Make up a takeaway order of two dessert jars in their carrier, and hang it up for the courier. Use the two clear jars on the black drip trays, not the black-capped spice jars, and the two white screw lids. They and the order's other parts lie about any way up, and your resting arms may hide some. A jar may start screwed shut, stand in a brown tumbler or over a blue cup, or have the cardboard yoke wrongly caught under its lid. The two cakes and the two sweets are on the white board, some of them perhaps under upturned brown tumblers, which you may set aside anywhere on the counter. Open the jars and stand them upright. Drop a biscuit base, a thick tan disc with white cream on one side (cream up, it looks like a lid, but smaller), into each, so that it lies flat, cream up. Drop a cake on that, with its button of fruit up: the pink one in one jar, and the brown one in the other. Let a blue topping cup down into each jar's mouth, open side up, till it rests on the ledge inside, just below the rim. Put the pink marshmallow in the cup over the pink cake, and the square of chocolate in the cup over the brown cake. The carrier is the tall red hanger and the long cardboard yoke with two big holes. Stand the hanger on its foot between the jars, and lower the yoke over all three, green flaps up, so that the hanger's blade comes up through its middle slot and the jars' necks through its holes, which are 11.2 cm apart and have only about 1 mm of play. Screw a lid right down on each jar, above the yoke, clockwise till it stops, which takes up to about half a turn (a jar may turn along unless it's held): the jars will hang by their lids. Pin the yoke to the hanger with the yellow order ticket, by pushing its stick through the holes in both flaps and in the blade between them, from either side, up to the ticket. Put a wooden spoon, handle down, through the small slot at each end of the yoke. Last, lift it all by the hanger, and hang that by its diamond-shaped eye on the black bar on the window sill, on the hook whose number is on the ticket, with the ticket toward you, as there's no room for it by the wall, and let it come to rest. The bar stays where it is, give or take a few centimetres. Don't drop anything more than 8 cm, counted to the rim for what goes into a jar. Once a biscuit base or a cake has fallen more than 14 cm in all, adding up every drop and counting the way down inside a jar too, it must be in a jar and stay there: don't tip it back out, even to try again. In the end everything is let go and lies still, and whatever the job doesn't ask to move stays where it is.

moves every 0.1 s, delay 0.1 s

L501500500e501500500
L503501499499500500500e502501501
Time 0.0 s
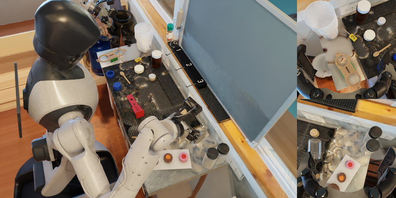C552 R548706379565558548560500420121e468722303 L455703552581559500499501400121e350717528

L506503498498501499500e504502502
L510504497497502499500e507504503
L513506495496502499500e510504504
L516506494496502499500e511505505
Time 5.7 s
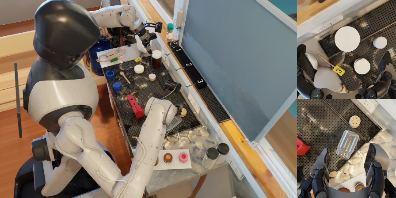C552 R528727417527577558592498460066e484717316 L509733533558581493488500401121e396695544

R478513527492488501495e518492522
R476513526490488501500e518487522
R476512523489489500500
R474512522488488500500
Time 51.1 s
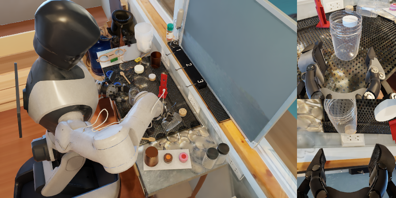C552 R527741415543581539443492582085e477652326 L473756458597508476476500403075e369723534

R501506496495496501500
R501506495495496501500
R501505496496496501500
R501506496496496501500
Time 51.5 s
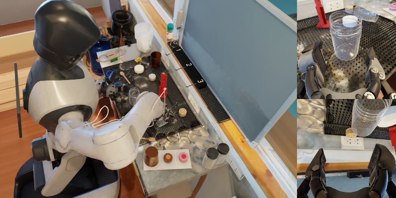C552 R527743414541584537438496578085e478651328 L473756458597508476476500403075e369723534

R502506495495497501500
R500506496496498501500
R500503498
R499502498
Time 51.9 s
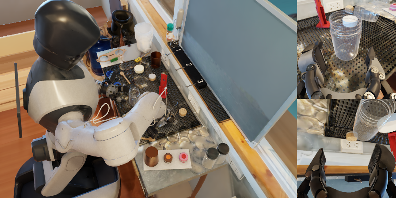C552 R528744413539585534435499576085e478650330 L473756458597508476476500403075e369723534

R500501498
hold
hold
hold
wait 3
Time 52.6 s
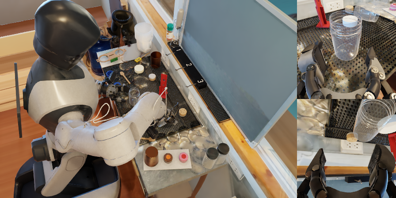C552 R528745413539586534435499576085e478650330 L473756458597508476476500403075e369723534

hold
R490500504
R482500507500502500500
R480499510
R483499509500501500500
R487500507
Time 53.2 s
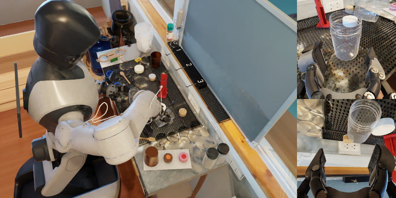C552 R522745415539586532437499578085e478649331 L473756458597508476476500403075e369723534

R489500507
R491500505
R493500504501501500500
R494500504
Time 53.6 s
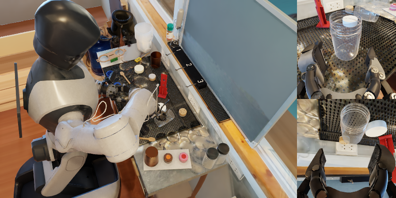C552 R518745417539586532438500578085e478649332 L473756458597508476476500403075e369723534

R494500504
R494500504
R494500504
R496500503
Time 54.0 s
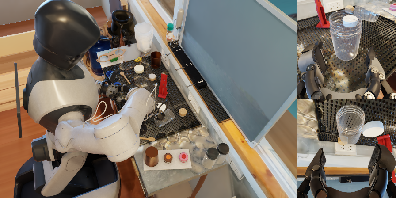C552 R516745418539586532438499579085e478649333 L473756458597508476476500403075e369723534

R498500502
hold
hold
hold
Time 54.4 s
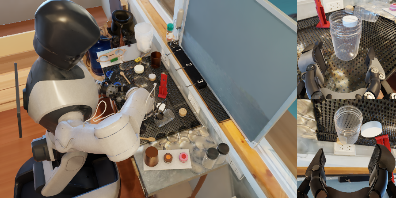C552 R515745418539586532438499579085e479649333 L473756458597508476476500403075e369723534

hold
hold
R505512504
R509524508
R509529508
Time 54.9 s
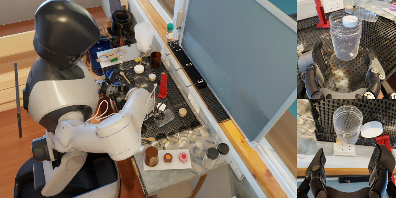C552 R516748419540586533438499579085e481650335 L473756458597508476476500403075e369723534

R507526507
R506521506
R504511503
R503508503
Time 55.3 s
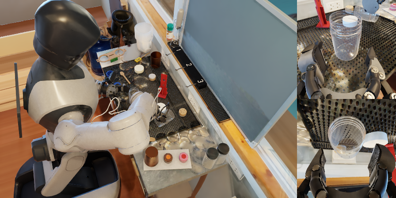C552 R519757422539586532438499579085e487654341 L473756458597508476476500403075e369723534

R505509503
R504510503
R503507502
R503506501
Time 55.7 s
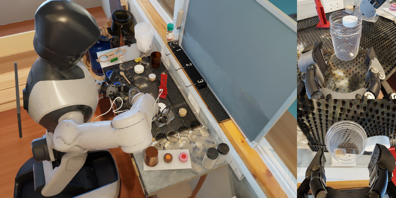C552 R520760423539586532438499579085e489656343 L473756458597508476476500403075e369723534

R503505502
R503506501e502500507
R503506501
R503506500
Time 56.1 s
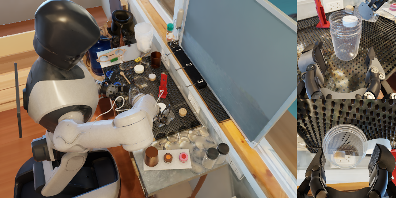C552 R521762424539586532438499578085e490657345 L473756458597508476476500403075e369723534

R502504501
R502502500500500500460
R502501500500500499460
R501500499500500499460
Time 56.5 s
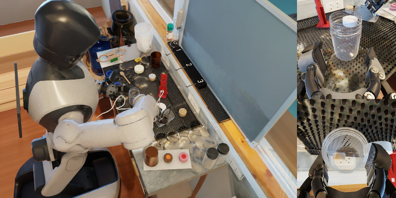C552 R521764424539586532438499578068e490657346 L473756458597508476476500403075e369723534

R500501499500500500460
R500501499500500500460
R500501499500500500460
hold
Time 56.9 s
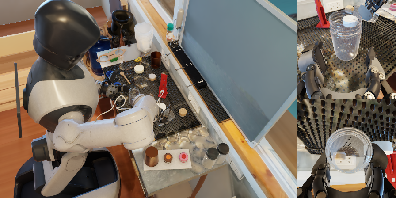C552 R522763424540586533438499578063e490657345 L473756458597508476476500403075e369723534

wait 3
R500485499
R500469499
R499464502501504505490
R495469504502508510490
R494481505503510512490
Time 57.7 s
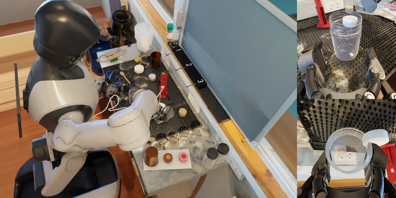C552 R520755423535588530441496581063e486653343 L473756458597508476476500403075e369723534

R493491505503511514490
R491497504503511515490
R491498505503511515490
R490498504502512516490
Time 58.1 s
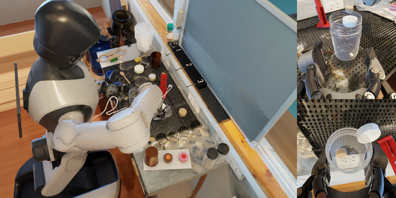C552 R516752425521593529457482589063e486654341 L473756458597508476476500403075e369723534

R491498504502512515490
R491498505503511515490
R490498505503511516490
R490498504503512516490e502501502
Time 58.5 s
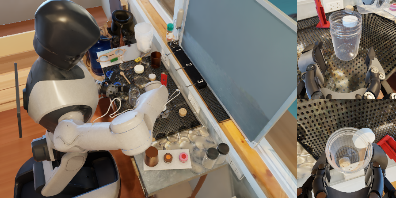C552 R512752426505595529478472594063e488656341 L473756458597508476476500403075e369723534

R490498504503511515490e501500503
R491498503502511515490
R491498504502511515490
R491499504503511516490
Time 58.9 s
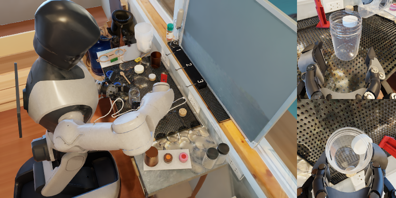C552 R507752427489594533501467594063e489658341 L473756458597508476476500403075e369723534

R490498504503512516490
R490498504502512516490e500499503
R491498504503511515490e500497504
R492498503502511514490
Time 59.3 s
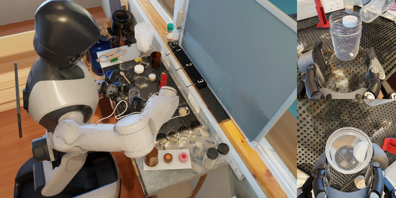C552 R502752428473588540525467591063e491660341 L473756458597508476476500403075e369723534

R491497504502511515490
R491498503502511515490
R491499503503512515490
R492499503503512515490e501502500
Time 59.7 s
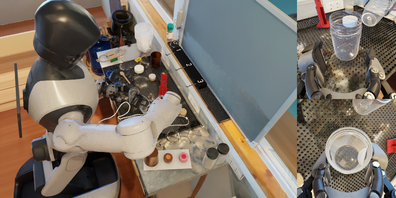C552 R498751430462579547546472584063e491662340 L473756458597508476476500403075e369723534

R491500503502512516490e501500502
R491499503502511516490
R491498503502511515490
R494498502502507509490
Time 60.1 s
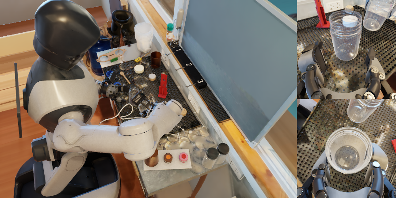C552 R494751431454568557565483574063e492664339 L473756458597508476476500403075e369723534

R495499501501505507490
R495499503502507509490e500499502
R494500502501507510490e500499503
R496499501501504506490
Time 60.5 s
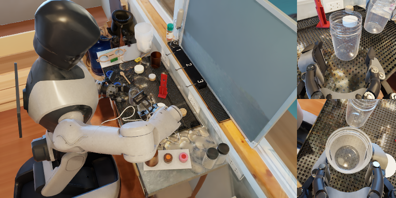C552 R492752431451561563574490566062e492665338 L473756458597508476476500403075e369723534

R496497502501504505490
R495497503502506508490
R495498503502506509490
R496499502501505507490e501500502
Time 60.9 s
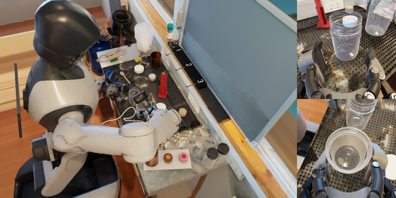C552 R490751432450555567579497561062e493665338 L473756458597508476476500403075e369723534

R498498501501502503490e500497503
R499498501
R501497502
R501497502
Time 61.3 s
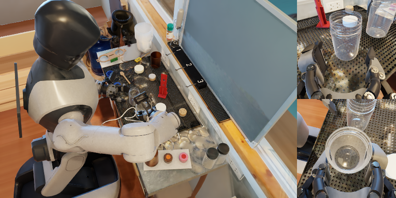C552 R489752432450552569581501558062e493666338 L473756458597508476476500403075e369723534

R500497502
R501497502
R501497502
R501497502
R501497502
R501497502
R500497501
R500498501
hold
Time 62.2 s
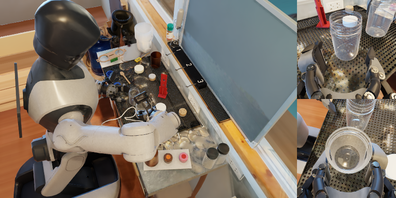C552 R489751432450552569581500558062e493666339 L473756458597508476476500403075e369723534

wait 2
R499503500501500499490
R499507500502500498490
R498509500502500498490
R499507500
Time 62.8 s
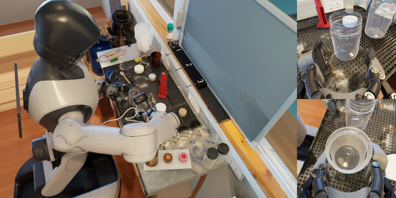C552 R489753432451552570581497558062e493666338 L473756458597508476476500403075e369723534

R499505499
R500505500
R500506500
R500507500
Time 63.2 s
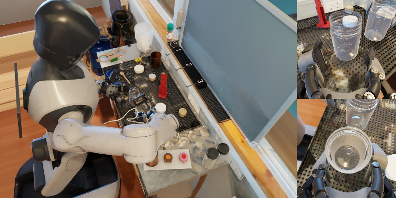C552 R489755432452552570581496558062e494668338 L473756458597508476476500403075e369723534

R500504500
R500502500500500500514
R500502499500500500512
R500502499500500500510
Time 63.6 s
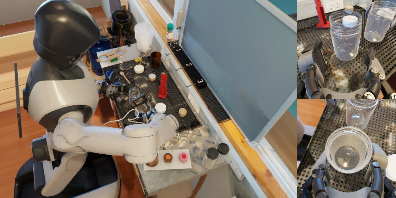C552 R489756432452552570581496558068e494669339 L473756458597508476476500403075e369722535

hold
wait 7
R504493494 L503492511501508502500
R508485489 L505485521502515504500
R513478485 L510477533505515502500
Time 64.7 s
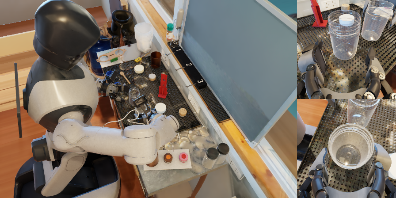C552 R489755431451552570581497559073e493668337 L473755459594511467467498405075e368716537

R515475483 L510476533505516502500
R516475483 L511476535505517503500
R515475484 L512477538506516503500
R509485491 L512477538507513504494
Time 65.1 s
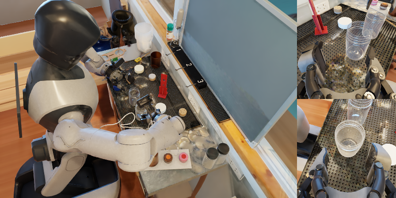C552 R494746424451552570581497559073e489665331 L475746470581518444443498418075e366695541

R505494498e496488506 L512478537507510506494
Re499487512 L511481529506507505500
L511481528507503507500
L509481530509502511500
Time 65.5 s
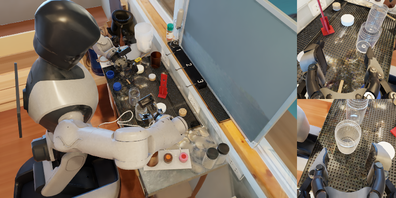C552 R496744422451551571581497558073e488662332 L479739482569530435432498427070e364688540

L508482524507501507500
Re499491510 L509483521508498507500
Re498489512 L507486522510496512500
L508481523510494512500
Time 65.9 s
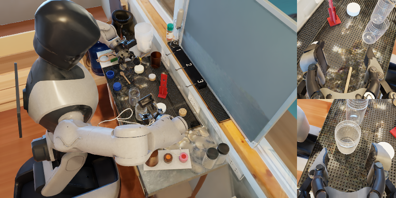C552 R496743422451551571581496558073e488660334 L481734492563549440433495426070e365688540

L508481521510492512500
L508482519511492512500
Re499493508 L508482518510493512500
Re498491511 L508482517510494511500
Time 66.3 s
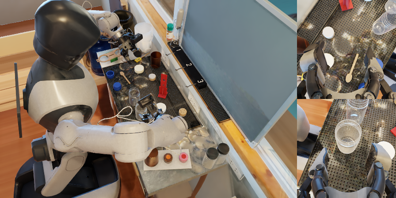C552 R496743422452551571581496558073e488658336 L483729501556570456443495418070e371693542

L509482517510494511500
L511487515510494512500
L514492514510495512500
L518504508510499512500e542482500
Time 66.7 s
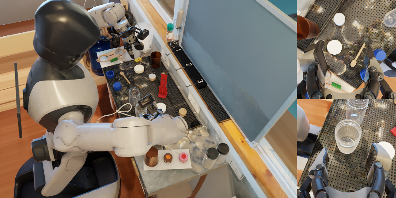C552 R496744422451552570581496558073e487656338 L486725508544586473452497413070e387700543

Re498493509 L522513505510502511500e536468499
Re498492511 L520522501508504509500
R499501499 L519525496505506506500
L517528492503507504500
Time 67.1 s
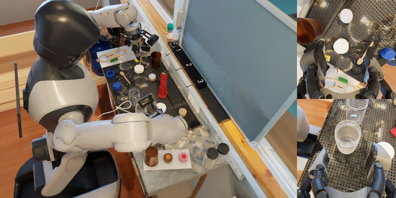C552 R496743422452552571581496558073e487655341 L494731509531593482448501414070e402694543

L516529491502507503500e519494495
L509519495500504502500e509488498
Re499496507 L508515498501503502500
Re499495509 L511516497502504502500
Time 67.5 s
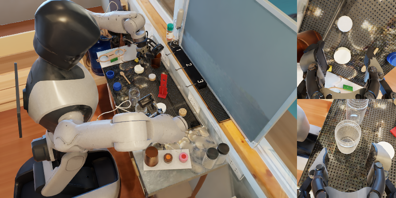C552 R496743422452552571581496558073e487655341 L499741506526595482441501419070e409693541

L510518494501504502500
L505511497e506490498
L504510498501501501500e505487498
L505508501502502501500
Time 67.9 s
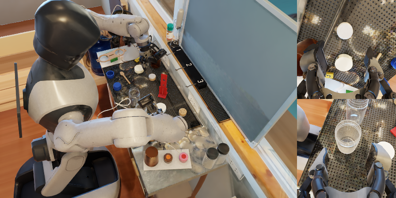C552 R496743422452552571581496558073e487653343 L502747504524595481438500422070e413692539

L505508499
Re499496508 L505507499500502501500
Re499495509 L503507498e505492498
L502506499e504489498
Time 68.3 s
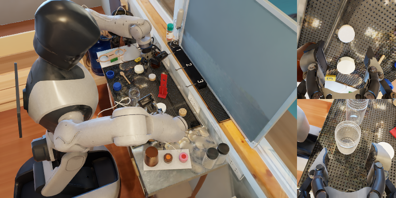C552 R496743422452551571581496558073e487653344 L504749504522596482435500424070e416690538

L502504501501501500500
L503504500
L503504500501501501500
L502504500
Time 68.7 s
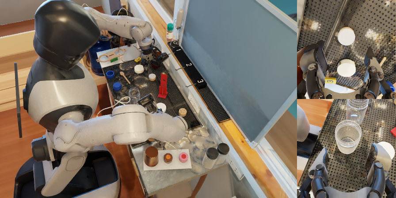C552 R496743422452552571581496558073e486652345 L505751503521596482434500425070e417688538

L501503500e502493499
Re499497505 L500502501e500493500
Re499497505
hold
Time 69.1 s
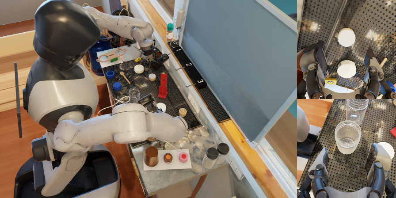C552 R496743422452551571581496558073e486652346 L505752503520596482434500425070e418687537

hold
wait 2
L501509499
L502517498
L500520498
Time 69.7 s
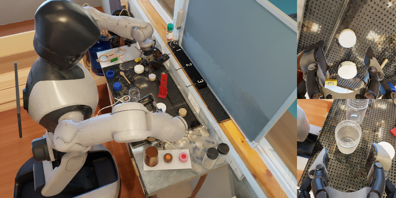C552 R496743422452552571581496558073e486652347 L506753503521596482434501425070e418687537

L500517499
L501514499
L501512499
L500508499
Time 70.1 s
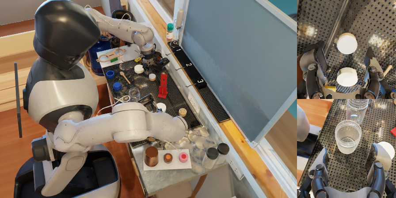C552 R496743422452552571581496558073e486652347 L507759502521596482434500425070e419689537

L500506500e501497499
L500506500e501497499
L501505500
L501505500
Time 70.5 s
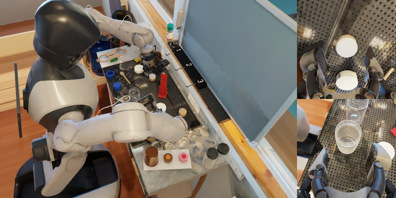C552 R496743422452552571581496558073e486652347 L507762502521596482434500425070e420689536

L501506500
L500507500
L500505500500499500460
L499503500500499500460
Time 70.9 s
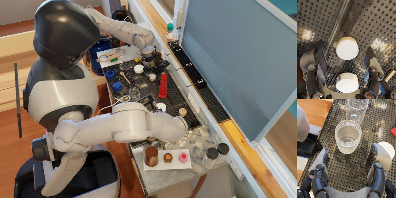C552 R496743422452552571581496558073e486652347 L507763502521596482434500425063e420689536

L499502500500500500460
L499501500500500500461
L499501500500500500461
L499502500500500500461
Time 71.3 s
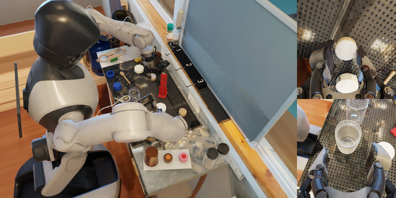C552 R496743422452552571581496558073e486652347 L507763502521596482434500425039e420689536

hold
hold
L498501500
L498501500
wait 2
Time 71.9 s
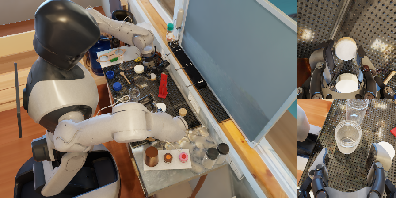C552 R496743422452552571581496558073e486652347 L507763502522596482434500425039e420689536

hold
R513503501497505499500 L499486500
R526505503495510499500 L499471500501500501490
R521505501496507499500 L503473500
R518505501496506499500 L502473495
R522507502495509499500 L497469492
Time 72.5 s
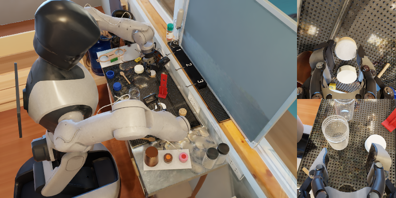C552 R503744424459555573587498550073e486651349 L506756502520596483435500424039e420686536

R524506502495509499500 L498462491
R523507501495508499500 L495465487
R525507502494509499500 L492468481e496477498
R523507501494509499500 L492472480e496476498
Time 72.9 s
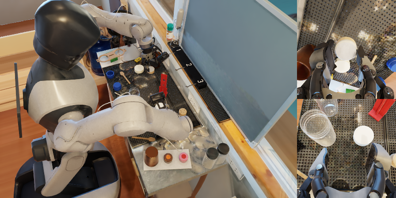C552 R513745425470559575593500538073e486650353 L504743497520596482435500424039e418682536

R526508502494510499495 L489480479500500499490
R531509502493512499495 L486487473
R534509503493513499500 L483493469
R534509503493513499500e503504511 L484496469500500499490e498486497
